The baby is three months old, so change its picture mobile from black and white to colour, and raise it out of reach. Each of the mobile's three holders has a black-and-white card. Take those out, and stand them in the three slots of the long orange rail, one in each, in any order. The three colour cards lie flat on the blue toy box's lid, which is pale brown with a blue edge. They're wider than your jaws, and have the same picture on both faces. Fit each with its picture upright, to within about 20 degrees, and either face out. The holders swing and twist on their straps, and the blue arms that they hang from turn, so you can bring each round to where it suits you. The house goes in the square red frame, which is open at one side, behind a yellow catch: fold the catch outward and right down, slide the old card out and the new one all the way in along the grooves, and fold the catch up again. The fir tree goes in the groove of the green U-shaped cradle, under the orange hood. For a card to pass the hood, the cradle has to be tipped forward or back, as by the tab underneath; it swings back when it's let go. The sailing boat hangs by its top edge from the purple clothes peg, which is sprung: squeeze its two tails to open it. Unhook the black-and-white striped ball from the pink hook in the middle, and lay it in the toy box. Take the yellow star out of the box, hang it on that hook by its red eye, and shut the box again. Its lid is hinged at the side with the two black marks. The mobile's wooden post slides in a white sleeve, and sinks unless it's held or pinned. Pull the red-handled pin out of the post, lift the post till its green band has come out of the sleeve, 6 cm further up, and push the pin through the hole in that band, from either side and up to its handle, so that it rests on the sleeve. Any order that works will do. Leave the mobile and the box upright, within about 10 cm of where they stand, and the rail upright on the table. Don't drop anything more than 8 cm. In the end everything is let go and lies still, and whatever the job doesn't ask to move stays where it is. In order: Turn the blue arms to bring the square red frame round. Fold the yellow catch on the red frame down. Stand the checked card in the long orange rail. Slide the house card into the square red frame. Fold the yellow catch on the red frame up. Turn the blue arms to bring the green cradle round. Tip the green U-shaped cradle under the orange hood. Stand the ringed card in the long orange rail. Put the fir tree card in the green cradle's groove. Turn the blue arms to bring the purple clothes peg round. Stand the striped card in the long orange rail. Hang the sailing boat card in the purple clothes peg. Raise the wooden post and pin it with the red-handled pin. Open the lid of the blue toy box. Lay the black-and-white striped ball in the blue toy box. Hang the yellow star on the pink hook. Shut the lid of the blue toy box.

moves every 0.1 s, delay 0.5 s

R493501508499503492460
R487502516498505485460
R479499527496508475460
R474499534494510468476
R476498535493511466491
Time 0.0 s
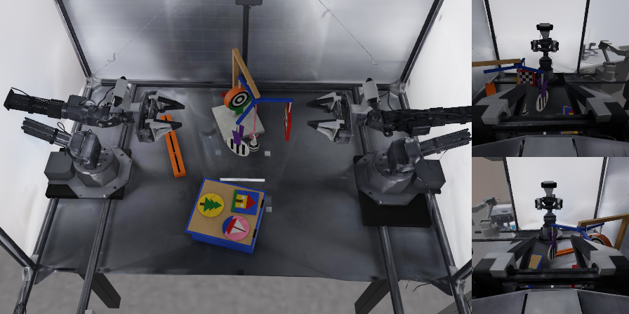C555 R547716435400491504504500600058 L464718435600494496496498400057

R479499533493510468500
R483498531494509470500
R485497531493508471500
R488496530493508472500
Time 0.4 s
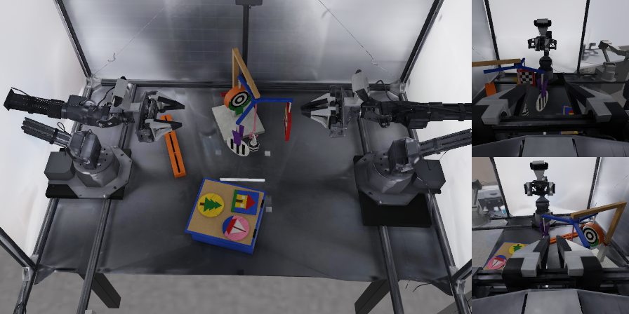C555 R541719443403520513513501599000 L464718435600494496496498400057

R489495530493508473500
R490494528493508475500
R491493528493508477500
R495492518496505487500
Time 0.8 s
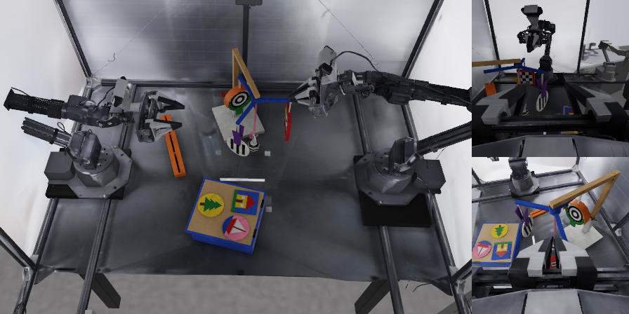C555 R535720454421557520525501597000 L464718435600494496496498400057

R498491508498503495500
R499490501
R499490499
R499490499
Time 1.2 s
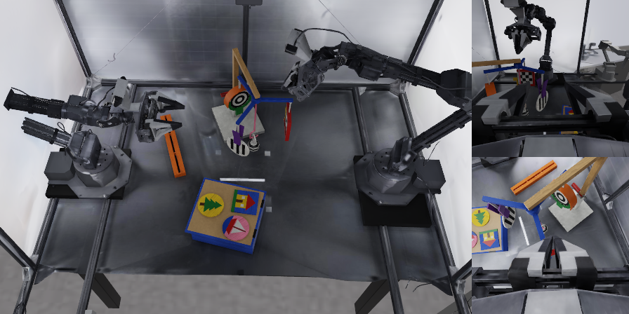C555 R531722465447583519534500594000 L464718435600494496496498400057

R499489499501500503500
R499490499
R499490499
R499489498500500503500
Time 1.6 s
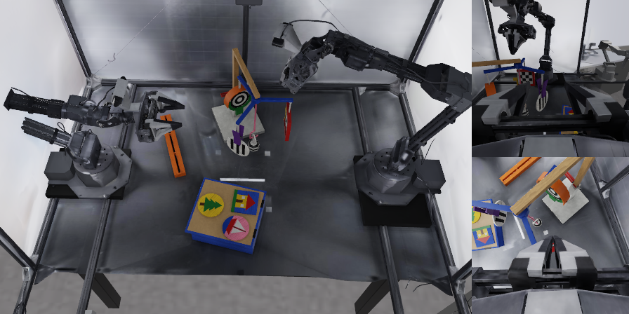C555 R531722467453586519536499593000 L464718435600494496496498400057

R499489499500501503500
R499489499501500503500
R499490499501500503500
R499490499500500503500
R500498499501500504500
R500506498501501504500
R502515498501501504500
R502519497501500503500
R502510498
R501501498
R503494493500499503500
R505492488500498503500
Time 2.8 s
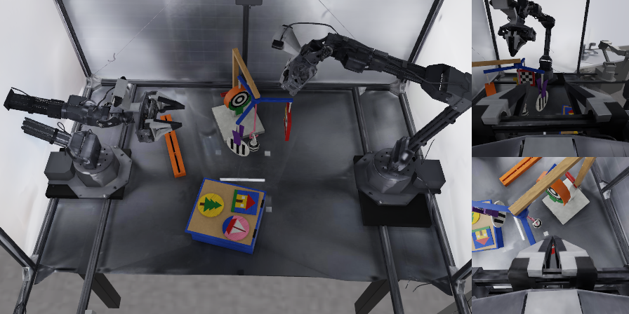C555 R531726467452586519536499593000 L464718435600494496496498400057

R505492484500497503500
R504492481500496503500
R502493478500495502500
R502493478500495502500
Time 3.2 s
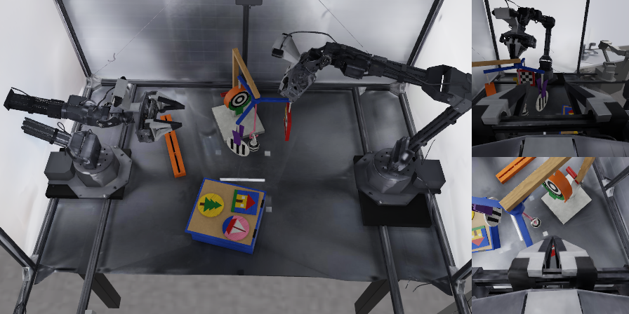C555 R531731467452586520536499593000 L464718435600494496496498400057

R501494475500494502500
R499494473500493502500
R495494470499492502500
R491494468499491502500
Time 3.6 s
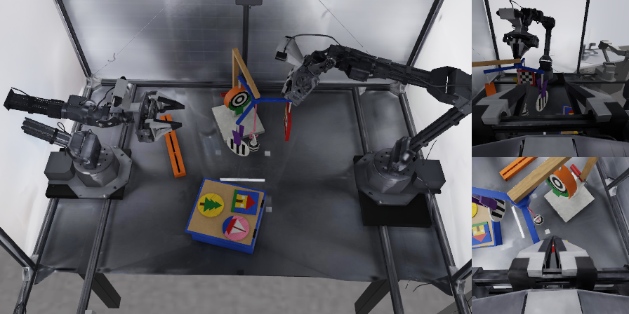C555 R533730463451585518533499595000 L464718435600494496496498400057

R486494468499491502500
R482494469500491502500
R478493473500492502500
R477491477499493503500
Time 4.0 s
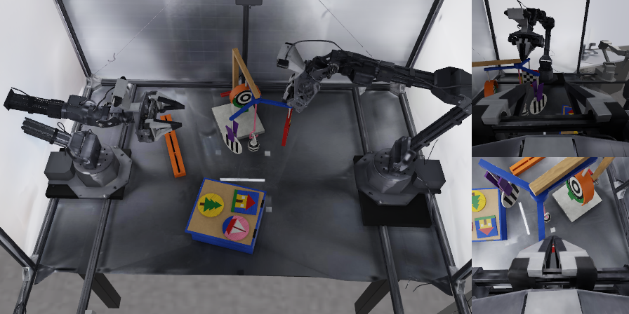C555 R532730456449585515525498597000 L464718435600494496496498400057

R477490482499495503500
R478490486499496503500
R480489489500497503500
R482489491500498503500
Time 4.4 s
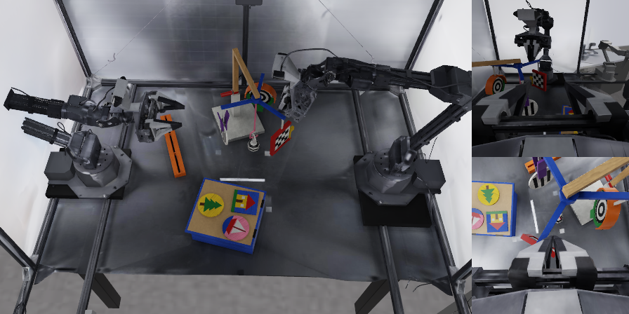C555 R527731447449586509515498599000 L464718435600494496496498400057

R484489492500498503500
R486489493500498503500
R487489495500499503500
R488488494500499504500
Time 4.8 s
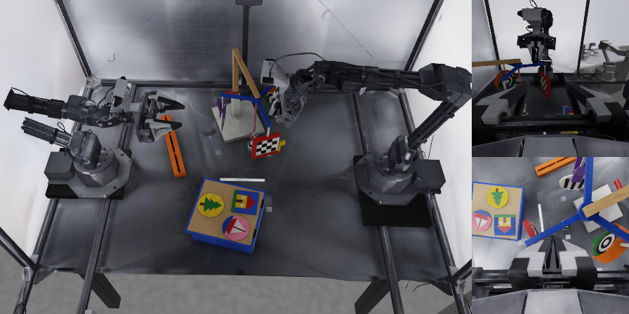C555 R520732443449586506511499599000 L464718435600494496496498400057

R492488495500499503500 L513513501502500501483
R495488494499499503500 L527527503503500503483
R497488495500499504500 L535536505504501504491
R498487495500499504500 L535537506503503503500
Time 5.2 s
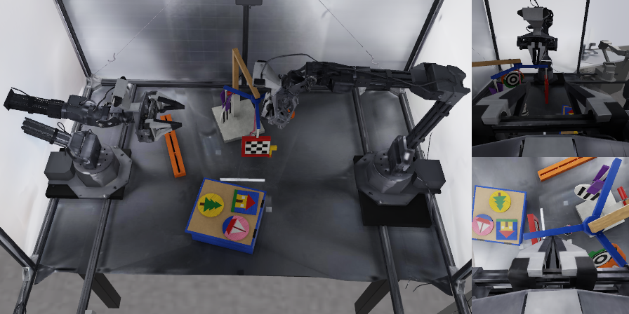C555 R516732443449586506510499600000 L464718435600494496496498400057

R507475493500499504500 L532536506502505502500
R516464491499498505500 L530536505501506502500
R517470477498494513532 L529533504500507501500
R515484465497490520532 L529529504499508499500
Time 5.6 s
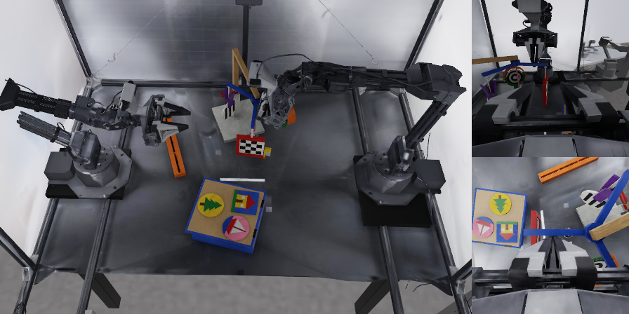C555 R514732443449586506510499600000 L472726434600496495495500400041

R512504456495488524523 L519516504499506498500
R510513455493490524505 L509502504499502498500
R510517459492493524500 L504495503
R510520462492494524500 L502494502
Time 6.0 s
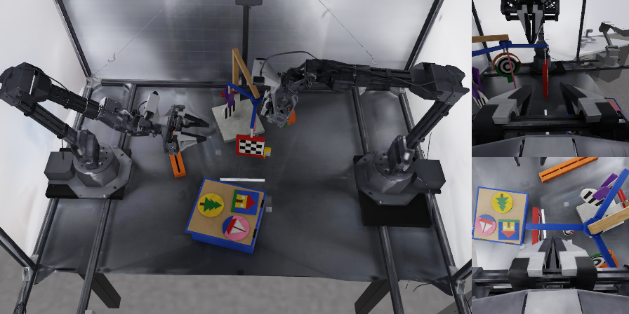C555 R517727441446584505508500600009 L482741435599502487487501401041

R511518470493496522500 L502495502
R511516477494498520500 L502495502
R513518486496502521500 L502494503
R515521490497504523500 L502493503
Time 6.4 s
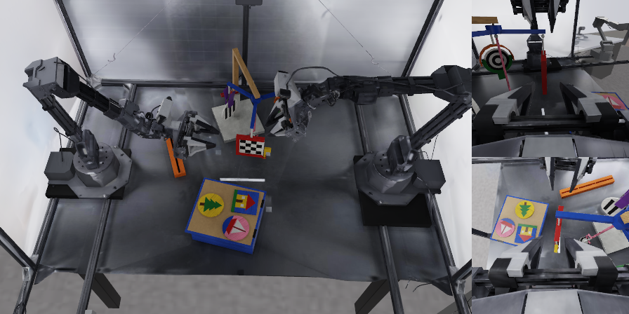C555 R521732427426567493496506600031 L487746436598502482482500402041

R516520499500506522500 L502493502
R516518506501508520500 L501494502
R516518515504511517500 L501494502
R516516519506513516500 L501494502
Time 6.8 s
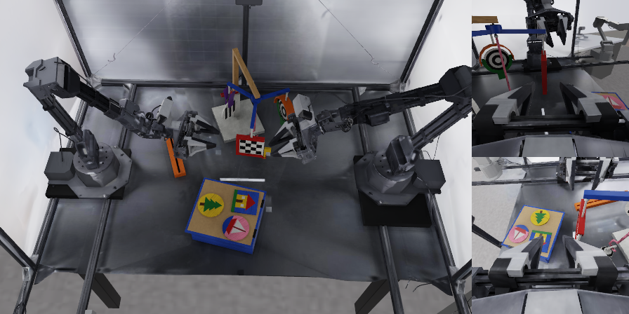C555 R524741419412546487491511599031 L487746436598502482482500402041

R515516524507515514500 L501494502
R514515528507517513500 L501494502
R510509519505511508500 L501494502
R506502507503504504500 L501494502
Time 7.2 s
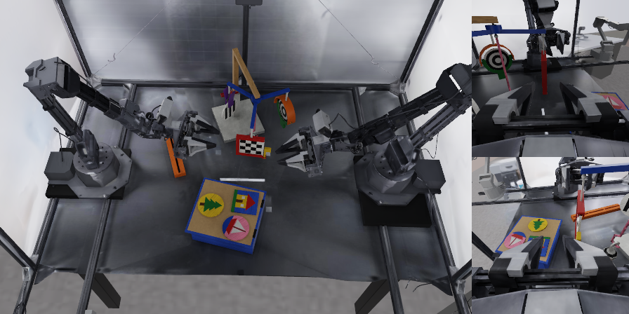C555 R529749421403523497498507600031 L487746436598502482482500402041

R503500500 L501494502
R502499498 L501494502
R502499498 L501494502
R502499497 L501494502
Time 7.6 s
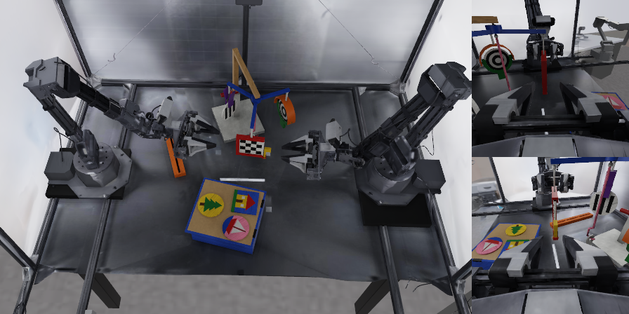C555 R533754430402509517517500599031 L487746436598502482482500402041

R502499497 L501494502
R502499497 L501495502
R501499497 L501495502
R501500497 L501495502
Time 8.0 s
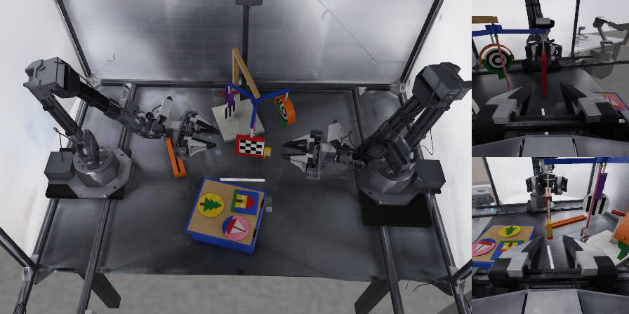C555 R534754431402507518518499598031 L487745436598501482482500402041

R502499497 L501496502
R502499497 L500496502
R502499497 L500497502
R502500497 L500497502
R501500497 L500497502
R501500497 L500497502
R502499497 L500497502
R502499497 L500497502
R502499497 L500497502
R502500497 L500497502
R495499496499498500500 L512495501500498499500
R489499496500496500500 L524493500500497499500
R484497497499496501500 L530495497
R483496500499497501500 L528497495501498500500
R487495499499497501500 L520499497
R492495499 L516500497
R496495498 L514500497
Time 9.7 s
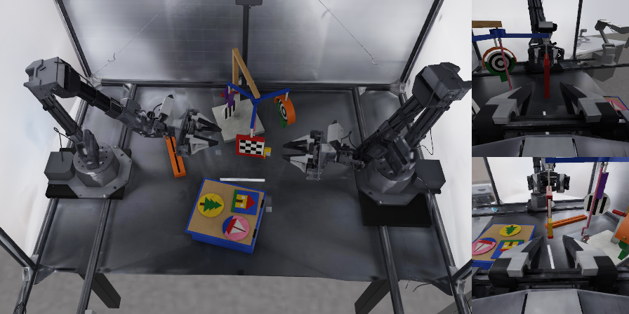C555 R532755430402508515515498599031 L491744437599500485485499401041

R498495498 L513500497
R498495498 L509501496
R498495498 L508500497
R498495498 L508500497
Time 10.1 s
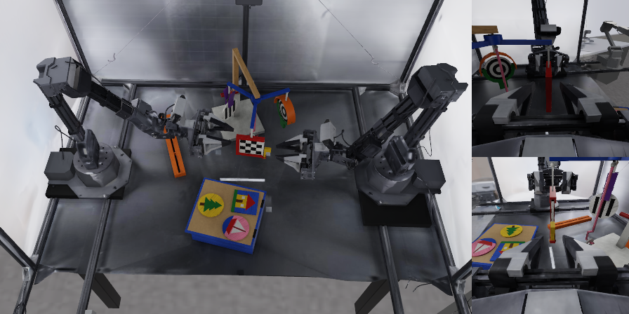C555 R528755431401509513513498599031 L499743436599500487487499401041

R499496498 L509500497
R499495498 L509500497
R498495498 L508500497
R499495499 L505501496
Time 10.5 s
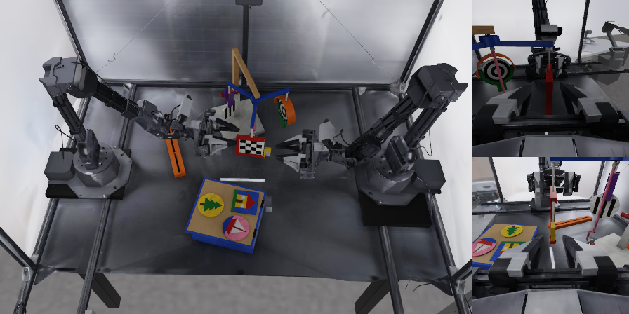C555 R528755431401509513512498599031 L502743436599500488488499401041

R499495498 L503500497
R499495498 L502499497
R499495498 L501499498
R498495499 L501500498
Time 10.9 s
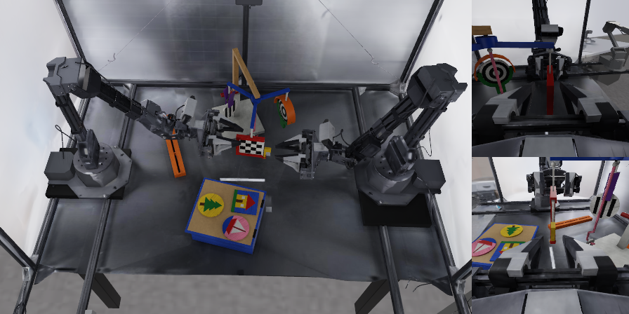C555 R528755431401509513512498599031 L505743436599500488488499401041

R498494499498500503500 L501499497
R499495499 L500500497
R499496498
R499497499 L501499498
R499497499 L500500498
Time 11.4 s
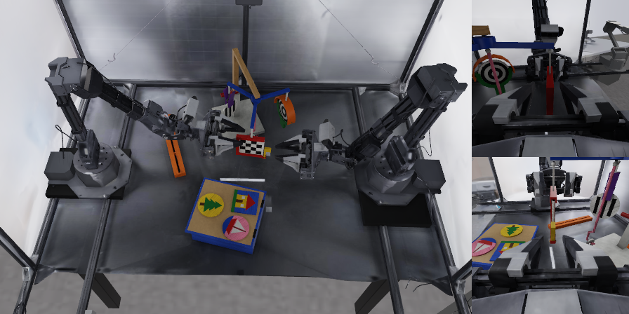C555 R528755431401509513512498599031 L506743435599500488488499401041

R499497499 L500500497
R499497498 L501499497
R499497499
R499497499 L500500497
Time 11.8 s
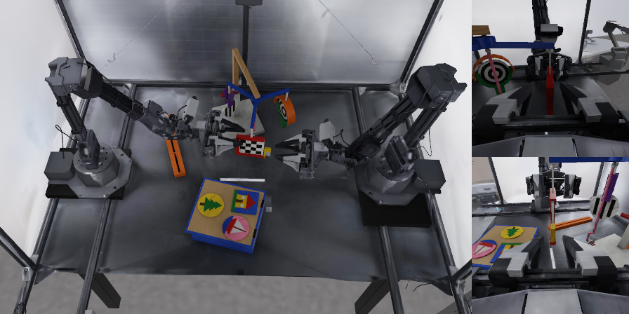C555 R528755431401508513513499599031 L506743435599500488488499401041

R499497499 L500500498
R499497498
R499497498 L500500497
R499497499 L501499497
R499497499 L501499498
R499497498 L501499498501500500460
R499497498 L500500498501500500460
R499497498 L500499498501501500474
R499497498 L500499498501501499489
R499497499 L500499499501500499489
R499497499 L500498499500500499489
R499497498
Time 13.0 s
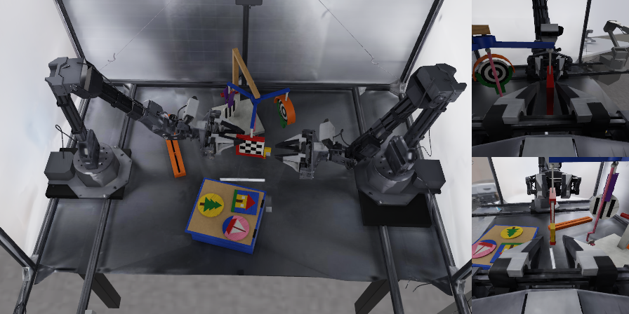C555 R528755431401508513513499599031 L506743435599501488488499401012

R499497499
R499497499
R499497498 L501498499
R500498499
R500498499
R500498499
R500498499
R500498499
R500498499
R500498499
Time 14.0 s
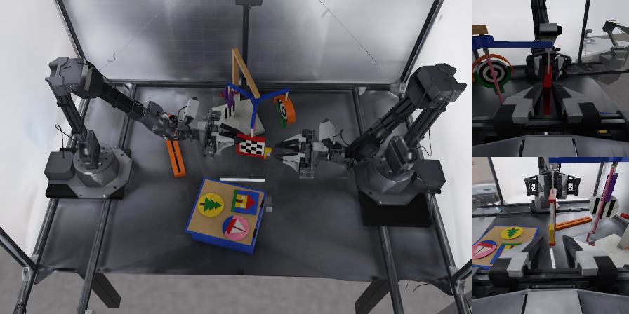C555 R528754431401507513513500599031 L506743435599500487487500401011

R500498499
R500498499
R500498499
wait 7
R494499501500501500500
R490498502500502500500
R488500502500503500500
R492501502
R493502501
R492502501501501499500
R492503501502502499500
R491502502
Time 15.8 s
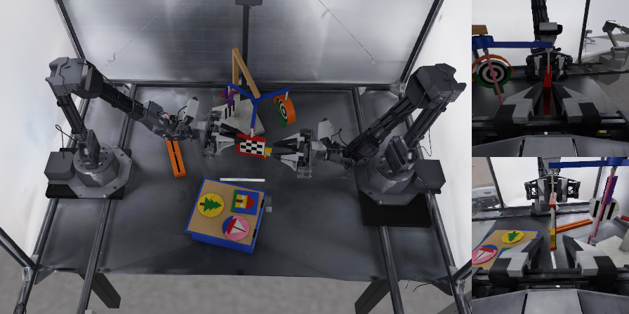C555 R525753431401506515515501599031 L506743435599500487487500401011

R493503501501502499500
R495502501
R498502500
hold
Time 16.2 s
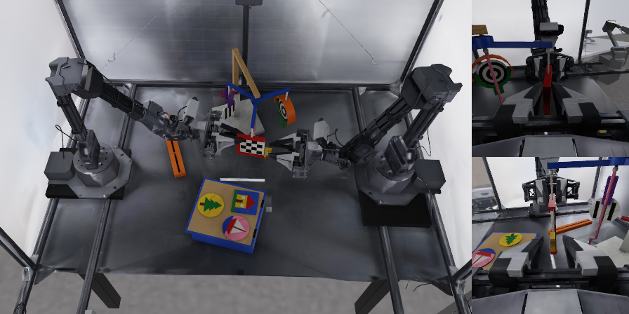C555 R523753431402506516517501599031 L506743435599500487487500401011

hold
R500501500502500500495
R500501500502500500495
R500501500501499500492
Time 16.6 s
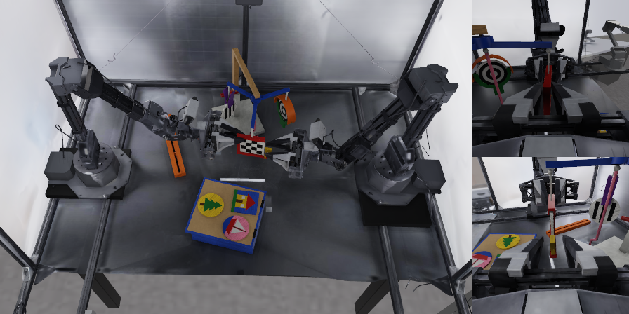C555 R521753432402507518518501598031 L506743435599500487487500401011

R500501500501500499492
R499501500501500499492
R500502501500500499492
R500501500500500500492
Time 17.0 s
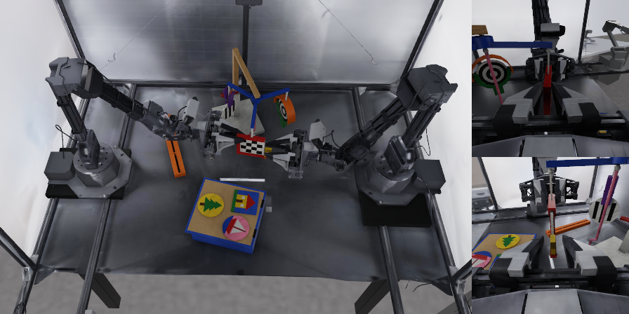C555 R521753432402506518518501598028 L506743435599500487487500401011

R500500501500500500493
R500501501500500500494
R500501500500500499495
R500501501500500499495
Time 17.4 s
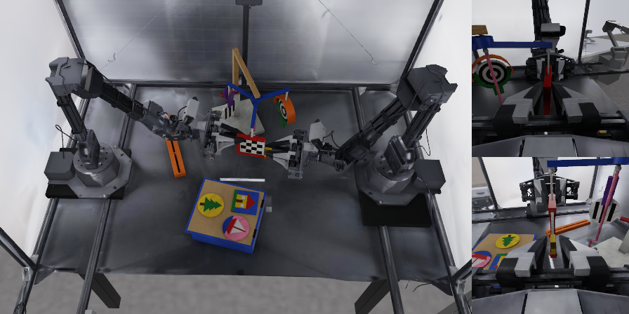C555 R521753431402506518518500598017 L506743435599500487487500401011

R500501500500500500495
R500501501500500500495
R500501501501500500506
R508508499501500499500
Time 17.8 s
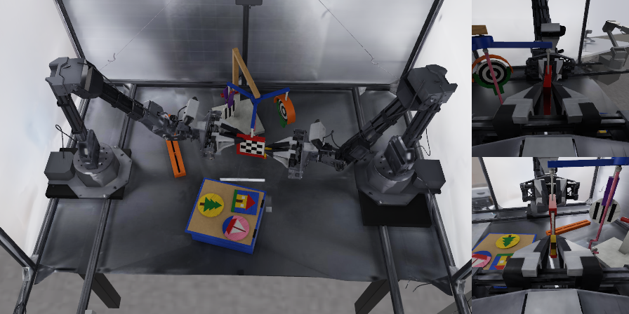C555 R521753431402506518518500598008 L506743435599500487487500401011

R515514498
R519521498
R520526497500500497500
R516530497500500496500
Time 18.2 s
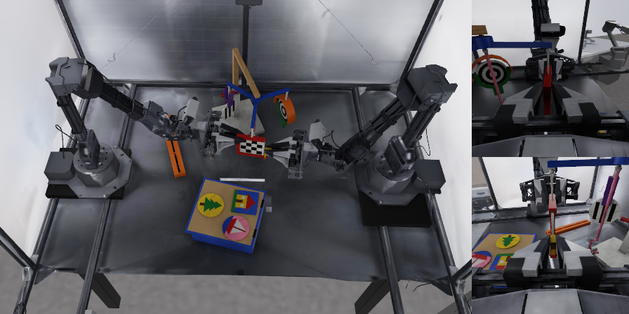C555 R521753431402506518518500598008 L506743435599500487487500401011

R512534498501499495500
R507536499501499495500
R503535499501499496500
R502525499501499496500 L499502501
